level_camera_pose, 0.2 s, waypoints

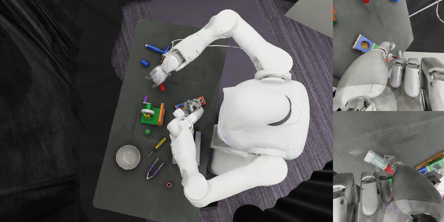R -40 1351 459, -7 99 15, 92 1 39, 26, tips -50 -72 198, -49 -107 196, -28 -72 101, -7 -73 95, 13 -82 86. L 137 1266 324, -11 33 94, 98 -11 15, 17, tips -45 76 193, -44 102 192, -26 75 101, -7 77 96, 12 80 85. Camera 1402, 0 98 21, 100 0 0
R490838365493599515592501539026t500500500i500500500m500500500r500500500l500500500 L534816331489533594598489515017t500500500i500500500m500500500r500500500l500500500

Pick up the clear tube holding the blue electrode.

R496837364497599517599501515012 L534816331489533594598489515020t500501500i500499500
